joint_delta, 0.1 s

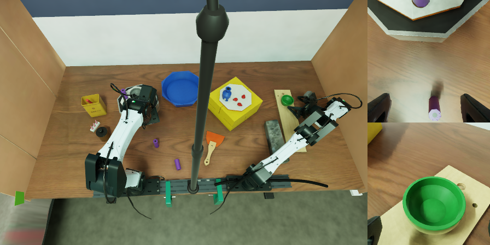R joints -54 160 139 -80 -67 -101, 404 -572 55, 69 58 -43, 64 -77 -1, 91. L joints -18 72 62 -61 -11 -31, 268 204 172, 33 12 -94, 28 -96 -2, 62. Camera -189 46 992, 47 -1 -88, -4 -100 0

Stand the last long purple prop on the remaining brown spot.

R500500500500500500501 L456438398539511498494
